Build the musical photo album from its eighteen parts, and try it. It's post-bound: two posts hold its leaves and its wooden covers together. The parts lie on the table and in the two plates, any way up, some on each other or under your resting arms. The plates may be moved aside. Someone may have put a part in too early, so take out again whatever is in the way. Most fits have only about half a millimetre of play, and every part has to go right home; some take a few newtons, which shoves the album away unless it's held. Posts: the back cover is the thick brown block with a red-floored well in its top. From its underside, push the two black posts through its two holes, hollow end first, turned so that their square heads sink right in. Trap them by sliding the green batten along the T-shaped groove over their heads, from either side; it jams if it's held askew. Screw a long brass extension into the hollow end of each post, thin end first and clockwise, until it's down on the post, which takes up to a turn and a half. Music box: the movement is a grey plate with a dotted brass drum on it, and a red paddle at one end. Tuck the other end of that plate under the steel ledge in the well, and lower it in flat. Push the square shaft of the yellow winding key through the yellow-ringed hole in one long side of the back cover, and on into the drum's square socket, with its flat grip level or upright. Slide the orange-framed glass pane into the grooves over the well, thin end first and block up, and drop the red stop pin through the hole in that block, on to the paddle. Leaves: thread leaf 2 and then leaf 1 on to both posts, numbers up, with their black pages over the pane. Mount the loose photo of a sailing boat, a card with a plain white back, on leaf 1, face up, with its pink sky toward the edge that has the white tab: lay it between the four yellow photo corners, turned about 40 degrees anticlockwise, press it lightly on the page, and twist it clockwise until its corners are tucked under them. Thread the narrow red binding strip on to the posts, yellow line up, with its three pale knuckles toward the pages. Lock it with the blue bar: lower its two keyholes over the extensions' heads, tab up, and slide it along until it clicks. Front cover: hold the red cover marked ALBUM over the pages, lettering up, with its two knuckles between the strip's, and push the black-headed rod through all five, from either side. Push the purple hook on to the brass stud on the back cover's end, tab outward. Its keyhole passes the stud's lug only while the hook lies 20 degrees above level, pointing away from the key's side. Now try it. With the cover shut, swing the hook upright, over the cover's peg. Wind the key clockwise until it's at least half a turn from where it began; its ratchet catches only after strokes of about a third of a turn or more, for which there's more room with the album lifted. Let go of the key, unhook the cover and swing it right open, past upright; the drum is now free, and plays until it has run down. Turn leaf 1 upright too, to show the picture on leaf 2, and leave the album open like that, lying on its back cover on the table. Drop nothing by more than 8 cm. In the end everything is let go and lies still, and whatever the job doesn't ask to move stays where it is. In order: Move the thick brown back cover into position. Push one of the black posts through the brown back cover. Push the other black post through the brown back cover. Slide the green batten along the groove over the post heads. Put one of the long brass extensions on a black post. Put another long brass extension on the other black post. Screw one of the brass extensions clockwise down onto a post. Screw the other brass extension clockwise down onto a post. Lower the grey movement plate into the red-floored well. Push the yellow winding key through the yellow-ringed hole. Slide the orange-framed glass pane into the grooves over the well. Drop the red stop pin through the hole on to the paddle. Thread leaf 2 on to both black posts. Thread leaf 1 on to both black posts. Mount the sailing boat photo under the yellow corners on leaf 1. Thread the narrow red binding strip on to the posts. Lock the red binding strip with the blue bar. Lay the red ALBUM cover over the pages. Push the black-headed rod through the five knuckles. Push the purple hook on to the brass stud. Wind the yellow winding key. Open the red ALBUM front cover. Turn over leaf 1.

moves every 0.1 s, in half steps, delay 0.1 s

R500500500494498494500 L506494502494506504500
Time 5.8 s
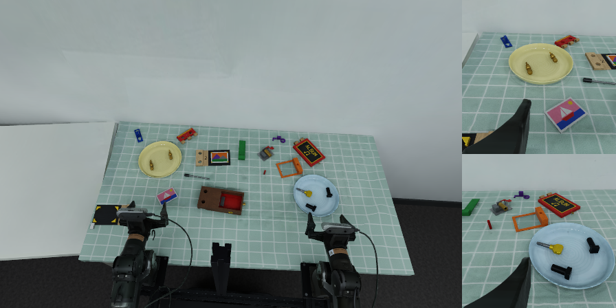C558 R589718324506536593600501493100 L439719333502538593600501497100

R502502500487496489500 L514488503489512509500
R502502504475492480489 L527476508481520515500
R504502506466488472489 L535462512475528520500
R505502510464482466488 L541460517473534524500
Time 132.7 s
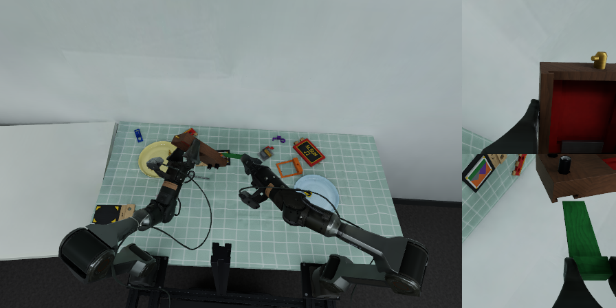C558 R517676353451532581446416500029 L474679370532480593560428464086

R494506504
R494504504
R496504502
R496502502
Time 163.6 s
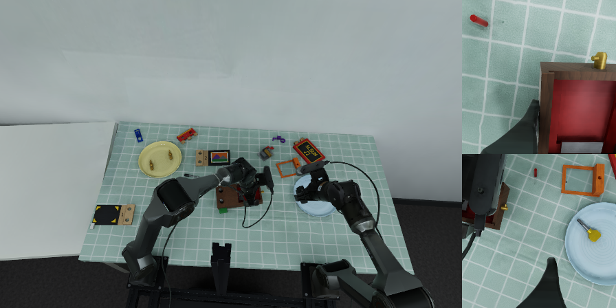C558 R572707342490589545595494532058 L528745352515599506508505400086

R507502486 L478534467490526527490
R507502486 L480524475491518521490
R507502488 L483522483495512514490
R507502486 L485518487497508510490
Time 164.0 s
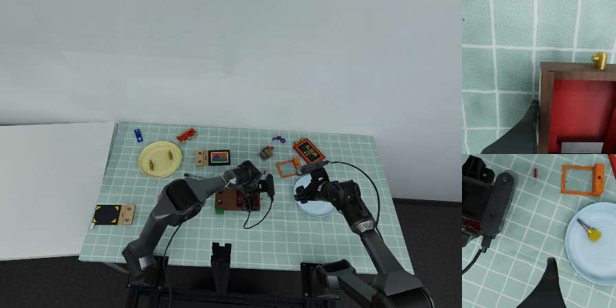C558 R572707342490589545595495531058 L527750349506600501497501400086

R507502490 L487518489497506508490
R505500492 L485516487497506508490
R505500492 L485518487497506508490
R505500492 L483520487497506510490
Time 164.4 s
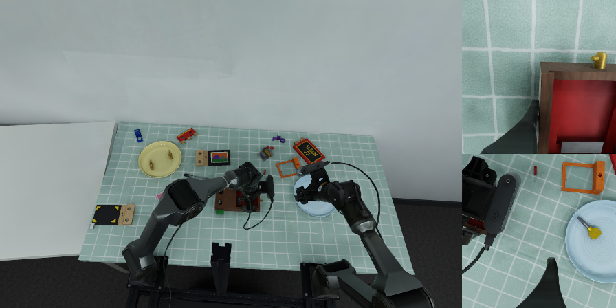C558 R572707342490589544595495531058 L528752349506600501496501400086

R505500492 L483516487497504510490
R505500492 L483514487497504510490
R506500494 L483512487497504508490
R506500494 L483512487497506508490
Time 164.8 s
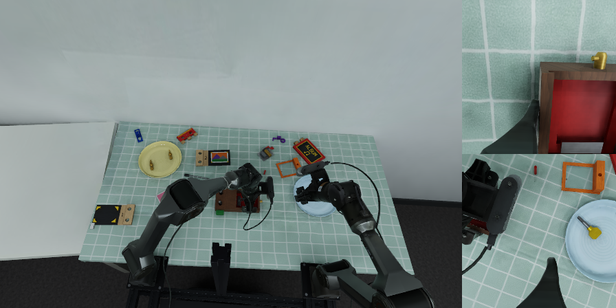C558 R572707341491589544595495531058 L528754349506600501496501400086

R504500494 L483514487497506508490
R504500496 L483514487497504508490
R504500496 L483514487497504508490
R504500496 L483514487497504508490
R504500496 L483514487497504508490
R504500496 L483514487497504508490
R502500496 L483512487497504508490
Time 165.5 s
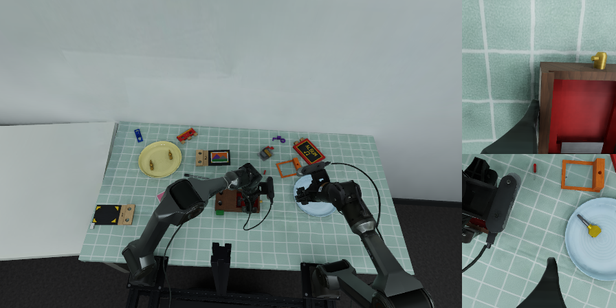C558 R572707341491590543595495531058 L527754349505600501495501400086

L485510489497502508490
L490506493498502506490
L494502494
L492502497
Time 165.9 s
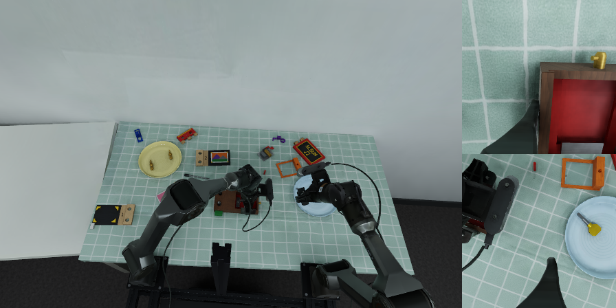C558 R572707341491590543595495531058 L526755348504600500494500400086

L492502497
L494502496
L492502497
L492502497
L494502496
L494502496
L492502497
L494502496
L490502497
L488502497496500504490
L490502497496500504490
L490502497496500504490
L488502497496500504490
L488502497496500504490
L488502497496500504490
L488502497496500506490
L488502497
L492502499
L492502499
L492502499
L492502499
L492502499
L492502499
L492502497
L494502496
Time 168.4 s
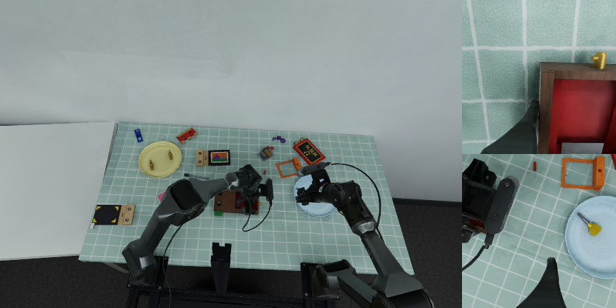C558 R572707340491590543595495531058 L526755348503600500494500400086

L496502498
L496502496
L496502496
L496502496
L496502496
L496502498
L496502498
L496502498
L496502498
L496502498
L498502498500498500490
L500500500
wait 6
L500500500500500498514
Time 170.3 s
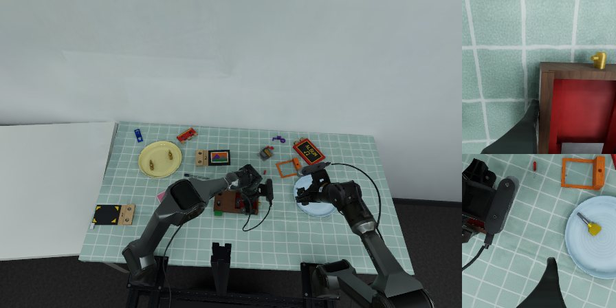C558 R572707340491590543595495531058 L526755348503600500494500400086

L500500500500500500514
L500500502502500498510
L506496506
L510494507504500494500
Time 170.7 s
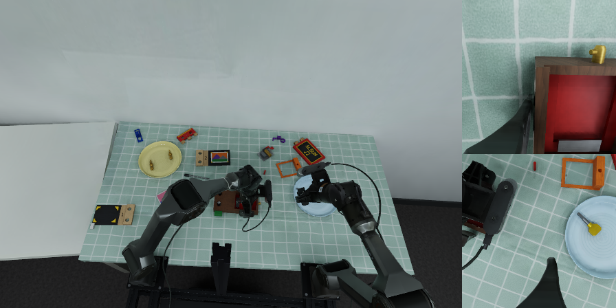C558 R572707340491590543595495531058 L525756347500600498494498400099

L513492509506500494500
L513492509506500494500
L513492509506500494500
L511468509504498494500
L508444507504498494500
L511420511503496490500
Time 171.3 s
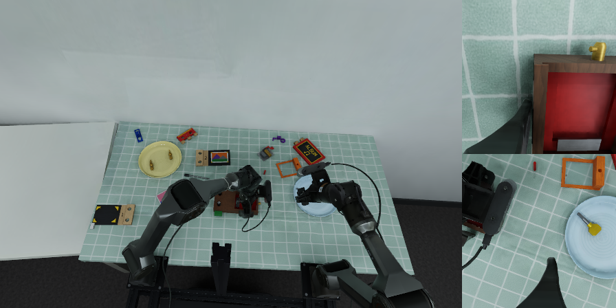C558 R572707340491590543595495531058 L524756346499600497494497400099

L515402517505494484500
L524410529504484470493
L532426536503476460493
L537440544503470454491
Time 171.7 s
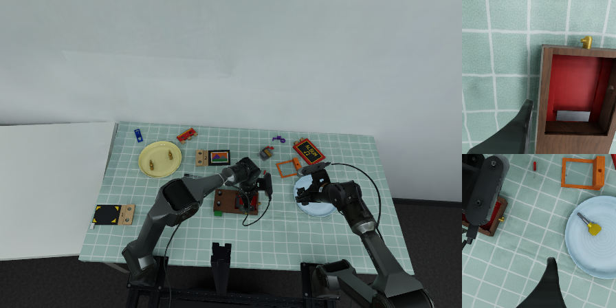C558 R572707340491590543595495531058 L524745349505600498498498400095

L537448550505468452494
L531452554507466451492
L528450560507466451494
L520448565509464453491
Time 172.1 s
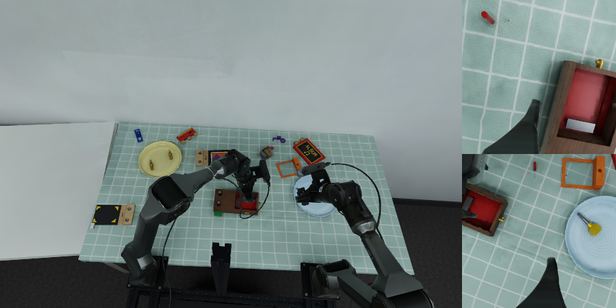C558 R572707340491590543595495531058 L527739355525597501516496401084

L514448569511462455494
L505450574513458457492
L499452578513458459494
L487454581514456463491
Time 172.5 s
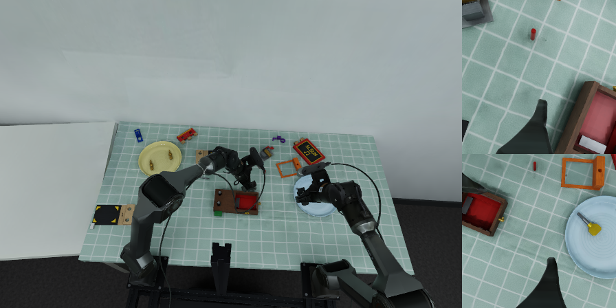C558 R572707340491590543595495531058 L527735365543590510535494407073

L479456583514454465494
L469460584516452467492
L459462585516450471494
L449468583516450475492
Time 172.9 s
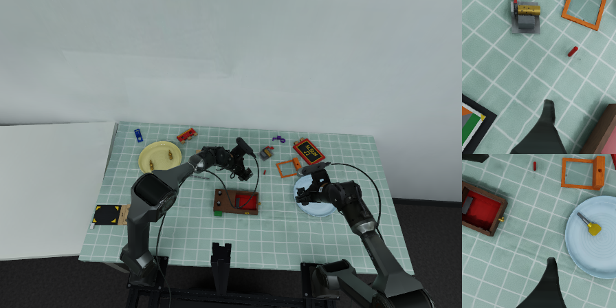C558 R572707340491590543595495531058 L523733376551582525556490418063

L441470582515450477494
L456472563513462483500
L451476557513464485495
L441480558513460487495
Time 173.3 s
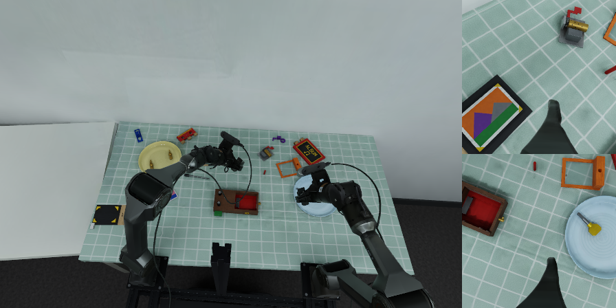C558 R572707340491590543595495531058 L513733387550576541574487434054

L447480549513464489500
L437482552513462491494
L429486551514460493495
L433486544514462493500
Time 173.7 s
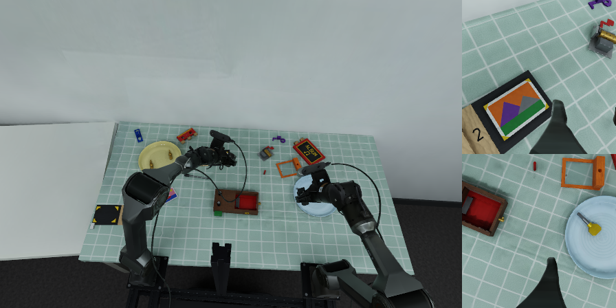C558 R572707340491590543595495531058 L504734392544574551584485448047

L425490543512462495495
L418492539512460497495
L420492537512462499500
L416494531512460501495
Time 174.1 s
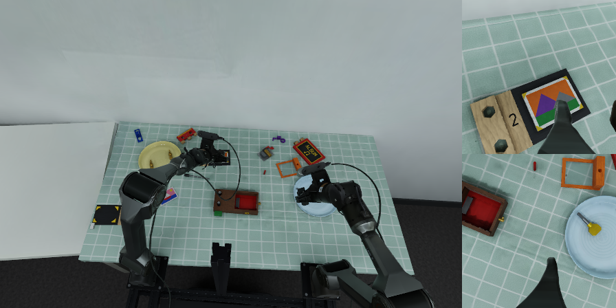C558 R572707340491590543595495531058 L494737396536573559592485463043

L412496528510460501495
L411498524510460501500
L407500520508460501495
L405500516508460503495
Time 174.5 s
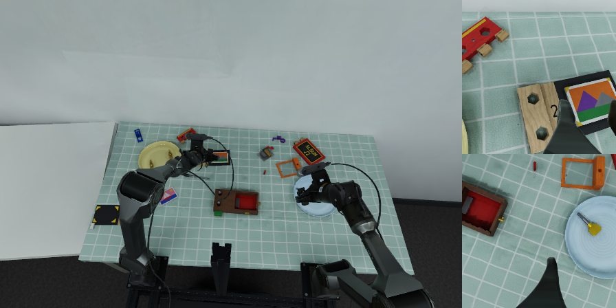C558 R572707340491590543595495531058 L482740399523573565597488479037

L405502512508460505500
L404502506506460506495
L402504500506460508495
L402506496505462510500
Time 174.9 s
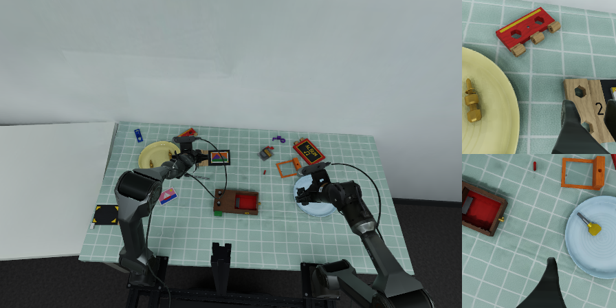C558 R572707340491590543595495531058 L468744399508573568600490499031

L428498498507472510500
L438496498507476510500
L442496496505478510500
L439498494504478508500
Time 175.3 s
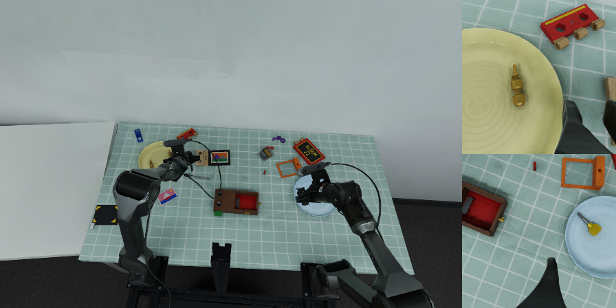C558 R572707340491590543595495531058 L458746397496573568599494512030

L450496495504480508500
L458494497504484508500
L462492496504484506500
L462494496504486506500
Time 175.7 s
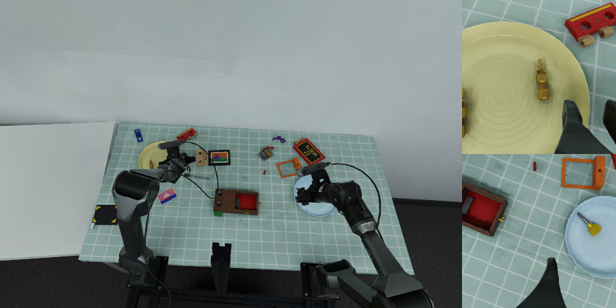C558 R572707340491590543595495531058 L452747396490574567598496519030

L466494498504488506500
L470492498504488508495
L470492498504488506495
L472492500504490506500
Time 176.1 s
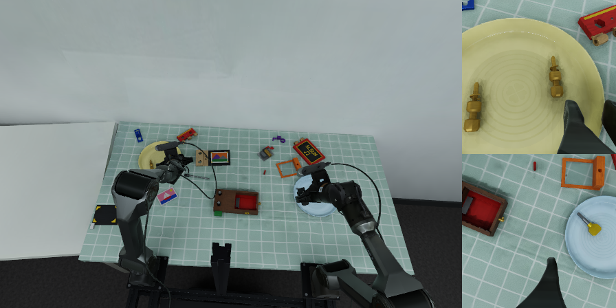C558 R572707340491590543595495531058 L449748395486574566597498523026

L474492500504490506500
L476490499504490506500
L476492499504492506500
L478492499504492506500
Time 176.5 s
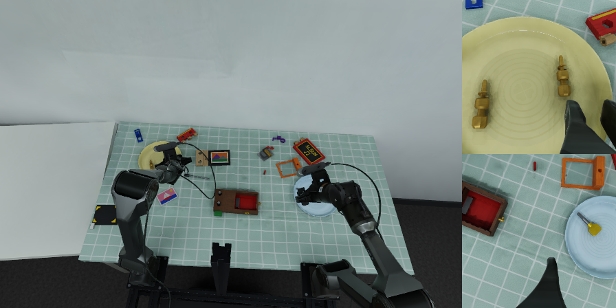C558 R572707340491590543595495531058 L447748394484574566597498525025

L480490501504492506500
L482490503504494506500
L484490503504494506500
L484490503504494504500
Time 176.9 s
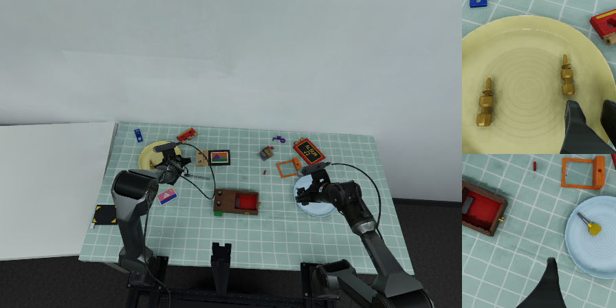C558 R572707340491590543595495531058 L446748394483574565597499526025

L484490503504494504500
L484490503504494504500
L486490503504494506500
L486490503504494506500
L488492503504496504500
L490492503
L492492502
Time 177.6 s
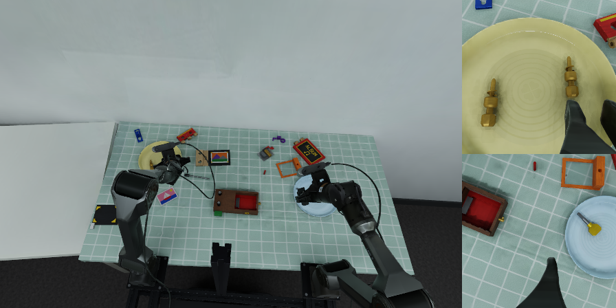C558 R572707340491590543595495531058 L445748394481573566596499528025

L492492502
L494492502
L494492502
L492492502
L494492502
L494492502
L492492502
L492492502
L494492502
L496492502
L498492502
L496492502
L494492502
L494492502
L494492502
L494492502
L494492502
L494492502
L494492502
L494492502
L494492502
L494492502
L494492502
L494492502
L494492502
L496494502
L498494502
L500496500
hold
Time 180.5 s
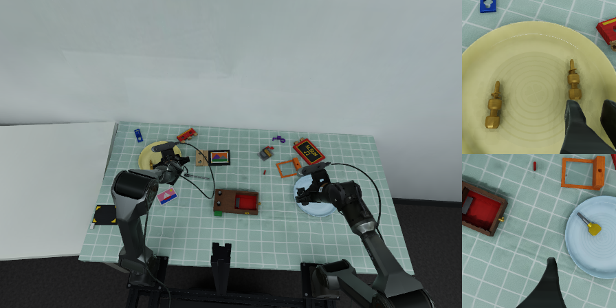C558 R572707340491590543595495531058 L445748394480572566596500528025

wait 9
L495508512
L491518521
L489520523
L490520527
L492518527
